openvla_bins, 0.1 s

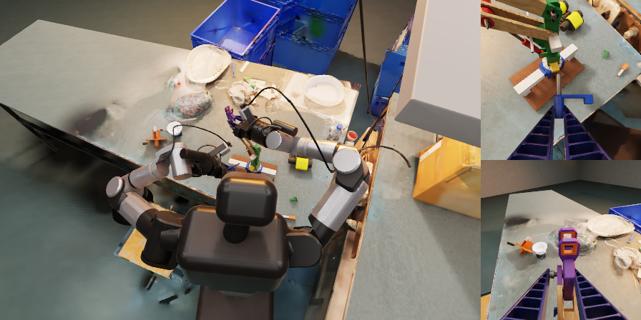R -38 -177 1121, -70 -44 56, 68 -64 36, 33. L -49 36 1121, 60 9 79, 53 69 -49, 14. Camera 1221, 1 -49 -87

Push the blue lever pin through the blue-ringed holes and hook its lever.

128 128 128 128 128 128 0 125 120 129 126 127 125 0
